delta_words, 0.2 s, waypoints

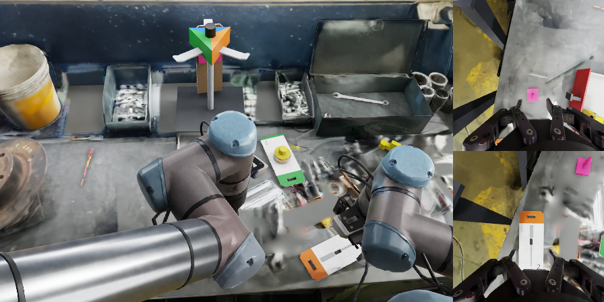R 306 805 343, -1 100 0, -45 0 90, 74. L 24 760 370, 0 100 0, -28 0 96, 60. Camera 847, 3 81 59, 100 -3 0

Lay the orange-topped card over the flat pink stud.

R right 0 tipaway 0 open 1 L left 15 down 1 away 21 ccw 5 open 1
